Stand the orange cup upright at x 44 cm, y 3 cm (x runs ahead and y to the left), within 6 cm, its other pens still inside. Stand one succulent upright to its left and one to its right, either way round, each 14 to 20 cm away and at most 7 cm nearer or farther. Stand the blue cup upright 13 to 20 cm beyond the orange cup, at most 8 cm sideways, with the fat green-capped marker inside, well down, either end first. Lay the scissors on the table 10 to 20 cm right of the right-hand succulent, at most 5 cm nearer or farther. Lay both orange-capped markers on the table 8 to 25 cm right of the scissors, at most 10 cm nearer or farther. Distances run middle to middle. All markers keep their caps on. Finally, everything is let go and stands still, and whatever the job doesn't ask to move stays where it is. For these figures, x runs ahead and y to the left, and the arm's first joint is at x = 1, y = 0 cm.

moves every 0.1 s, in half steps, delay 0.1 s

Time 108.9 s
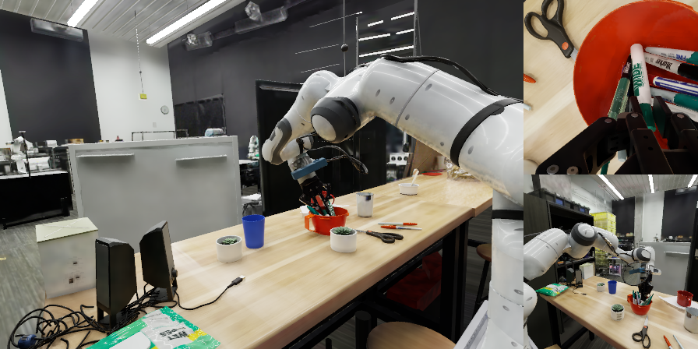C508 R556574491538586465408539497019e552483401

hold
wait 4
R498500501500500500480
R498500501500502500480
R498500501500502500483
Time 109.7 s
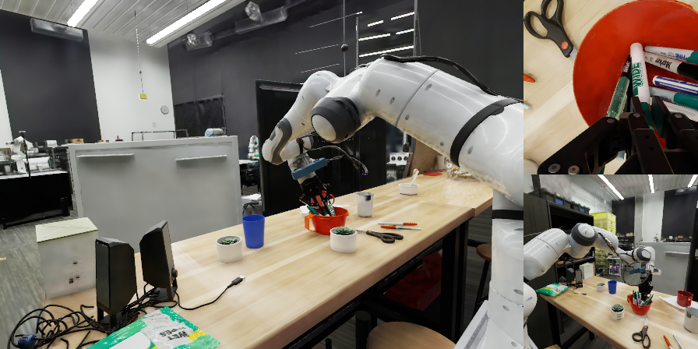C508 R556574491538586465408539497015e553483401

R500500500500502500486
R499500498500502500486
R499500498500502500486
hold
hold
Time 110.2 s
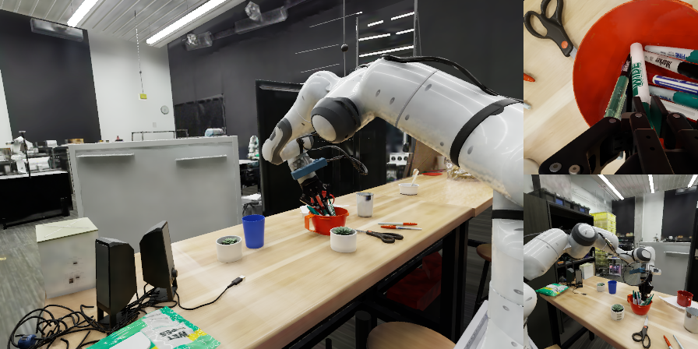C508 R556574491538586465408539497014e553484401

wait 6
R498488501
R497474503
R495440510512498505490
R494410516525496507490
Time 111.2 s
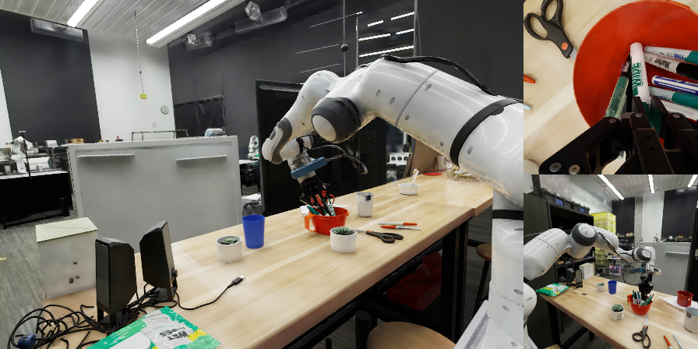C508 R556572492537586465408539498014e553481400

R489384514537494512490
R484370501546494513490
R459374468542492515490
R438386441536490514490
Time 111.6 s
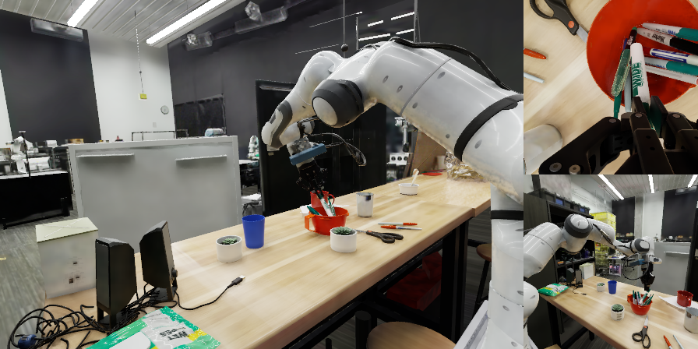C508 R553557499534592482406535503014e553473394

R428418426524490511490
R427444424519488509490
R436462432517488507490e539418415
R464482450514490504490e537440441
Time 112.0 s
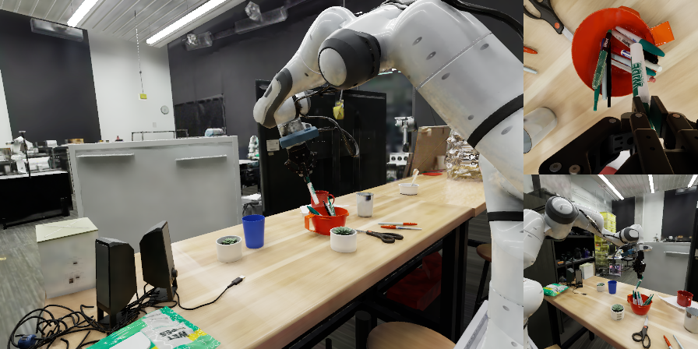C508 R540542492528596496404528504014e554459380

R463488453514492504490
R454490451514490506490
R438488446517490507490
R452490452512490507490
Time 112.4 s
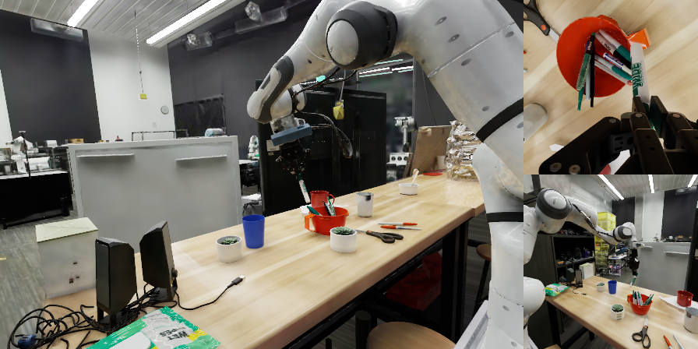C508 R530538487526597504403526504013e556454373

R447494449514490506490
R445498450514488506490
R438502446516488506490
R455504453514488504490
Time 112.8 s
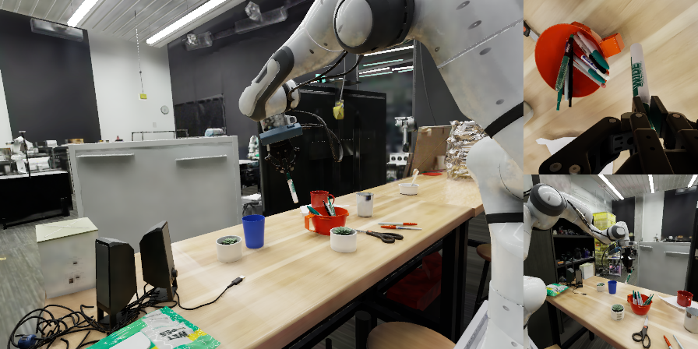C508 R521537482523597510403523504013e557451368

R450506452514488504490
R446506453514488506490
R437506450517488507490
R456506457514490504490
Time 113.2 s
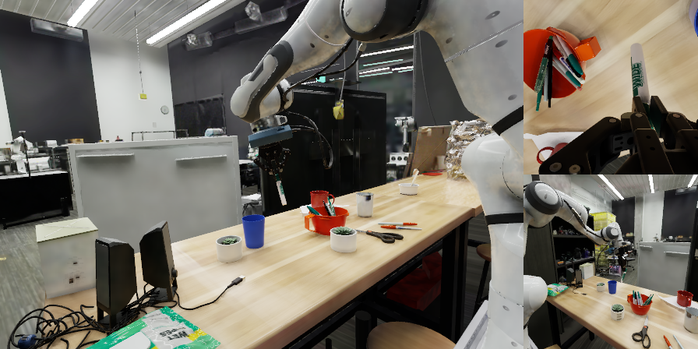C508 R509537476520596518402520503013e558449364

R450506452514488504490
R446506453514488504490
R442506453514488506490
R453506456512488505490
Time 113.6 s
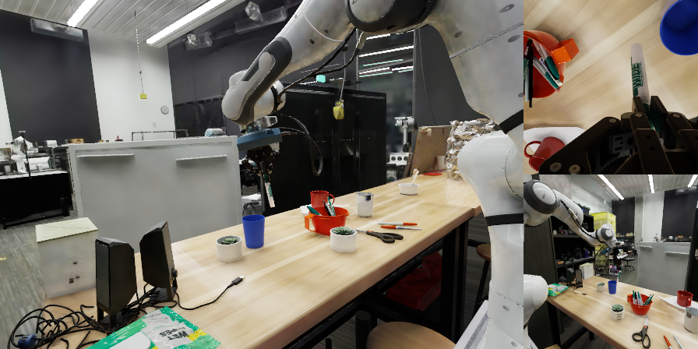C508 R500537472518596523402518502013e558448361

R461510460512490505490
R469512466509490503490
R474514468509490503490
R479512471507490502490
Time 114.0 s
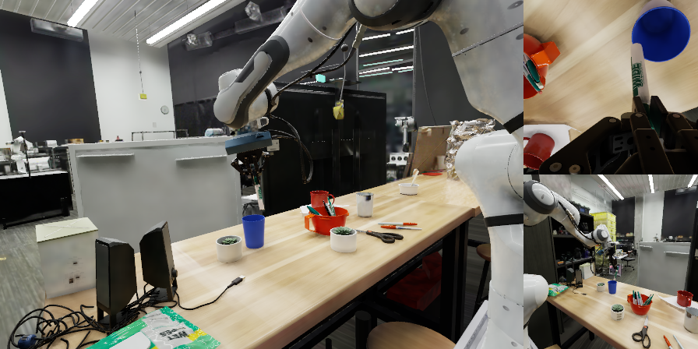C508 R492537468516595528401516501013e557448358

R482512474507490502490
R485512477507490502490e522486496
R487512479507490502490e522488498
R487512479506490500490
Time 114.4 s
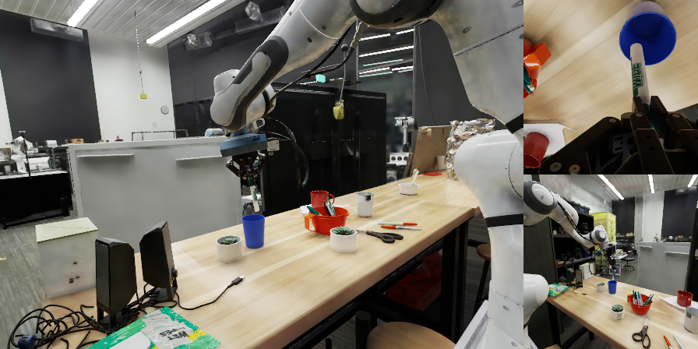C508 R488538466515594531401515501013e556448357

R487512479505490503490
R490510482505490503490
R495508485504490501490
R502508485502490501490
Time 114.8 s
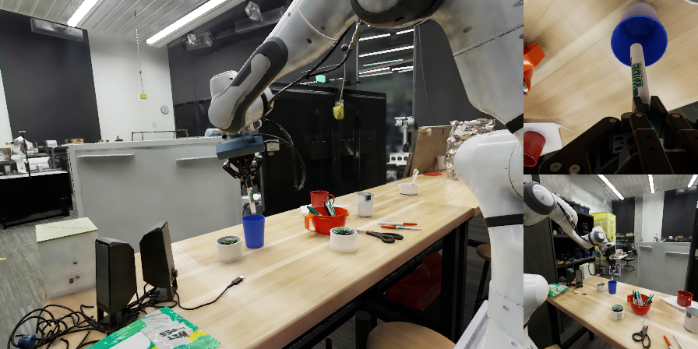C508 R486539465514594532401514501013e556448357

R502506487502490501490
R504506486502492501490
R504506486502492501490
R504506484500492500490
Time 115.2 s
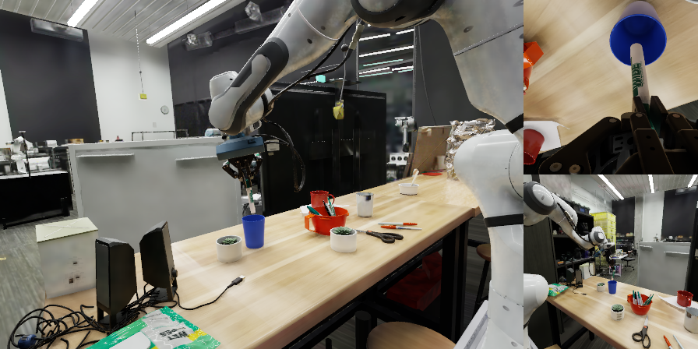C508 R486539465513593534401514499013e557447357

R504504484
R503502489
R503500495
hold
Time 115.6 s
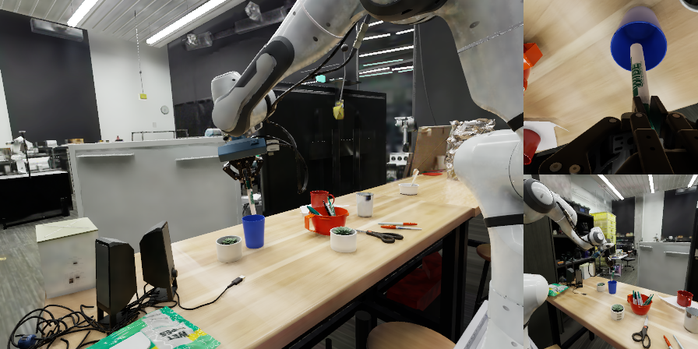C508 R487540463512593534401514497013e558446356

hold
R499500504
R499500504
R499500504
R499500504
R499500504
R499500504
R499500504
R499500504
R499500504
R499500504
R499500504
R499500504
R499500504
R499500504
R499498504
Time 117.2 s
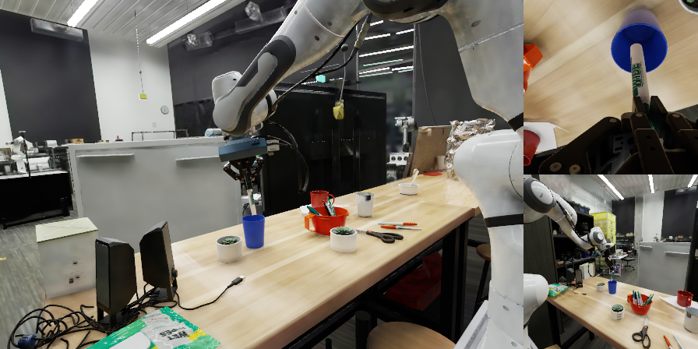C508 R487540462512593534401514496013e559446356

hold
hold
hold
hold
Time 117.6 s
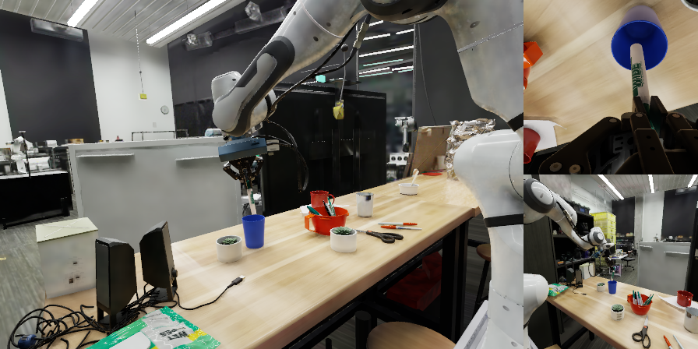C508 R487540463512593534401514496013e558447356

hold
R499532498
R499560498
R499560498
R498574499
R497574497
R494574495498502507490
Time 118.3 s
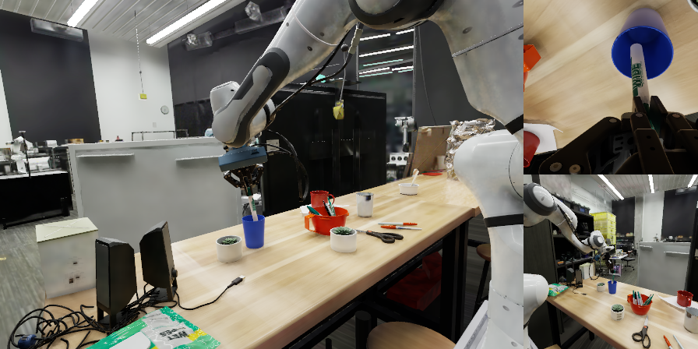C508 R487548464515593535402517496013e554449356

R496556495498500507490
R496548493498500507490
R495542491496500507490
R495540489496502507490
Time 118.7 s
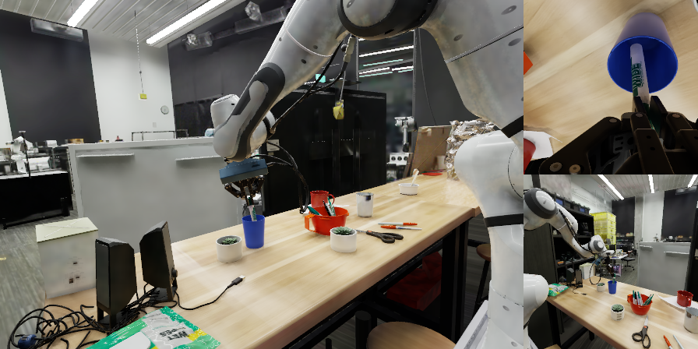C508 R487554464515592536402517496013e551451356

R495538491496502507490
R495534491496502507490
R495534491496500507490
R495532491496500507490
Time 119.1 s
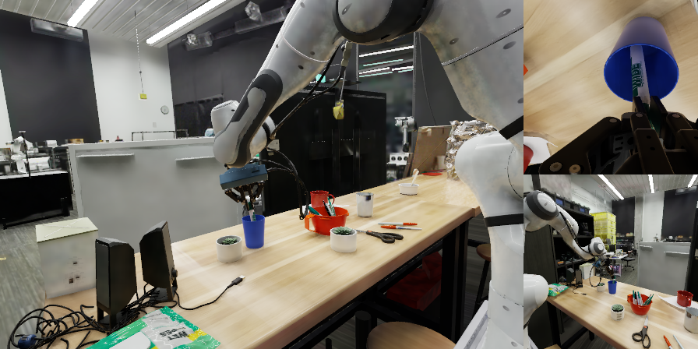C508 R487558464515592535402517497013e549453357

R495532491496500507490
R497528490496500507490
R497522490496500507490
R497516489496500507490
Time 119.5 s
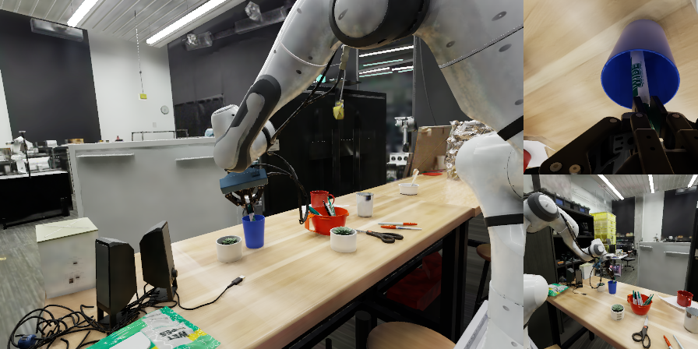C508 R487561464515592536402517497013e548454357

R497512489496500507490
R497510489496500507490
R499508490495500506490
R500504492
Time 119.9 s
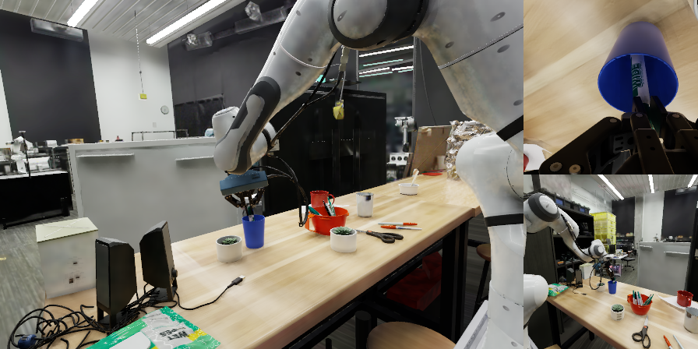C508 R486563464514593535401516497013e548454357

R500500492
R500496494
R500494494
R501494496
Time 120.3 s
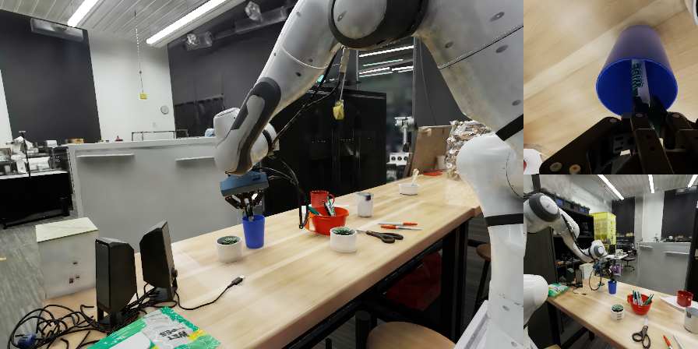C508 R486563463512593534401514497013e548454358

R501496496
hold
hold
hold
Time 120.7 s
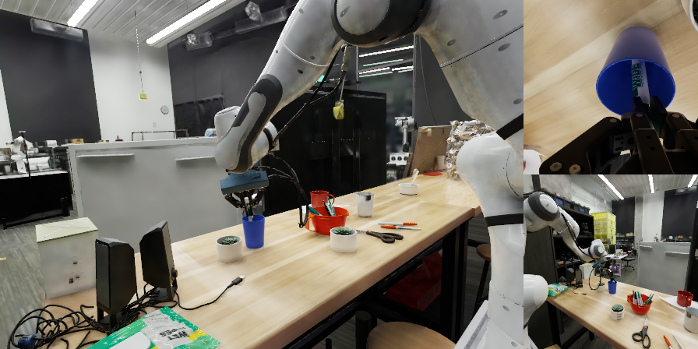C508 R486563463512594533401514496013e549453358

hold
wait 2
R501500502502500499514
R501500502502500499514
R501500502502500499514
